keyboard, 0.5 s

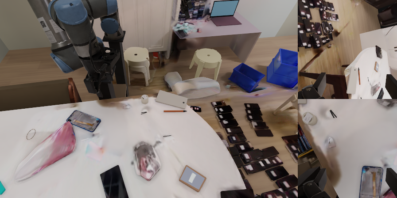R -171 479 462, 13 99 -2, -30 2 -96, 88. L 232 393 966, 32 56 -77, -9 -79 -61, 87. Camera 687, 0 76 65, 100 0 0

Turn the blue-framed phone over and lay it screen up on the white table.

R> a114 f83 s16 i1 e4 j6 L> d1 f2 s3 k1
